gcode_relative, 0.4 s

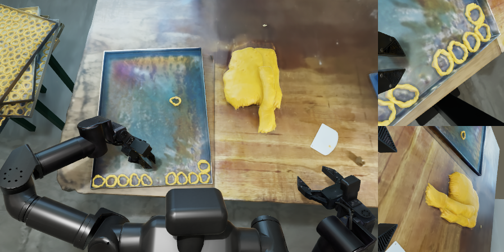R 268 -439 192, 74 33 -58, 40 -92 -1, 103. L 299 181 50, -25 -42 -87, -86 50 1, 20. Camera 37 13 1165, 37 1 -93, 5 -100 1

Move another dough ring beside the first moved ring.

T2 G91 G1 X-43.7 Y10.7 Z-13.7 A-0.4 B-0.3 C-3.7 S20.4
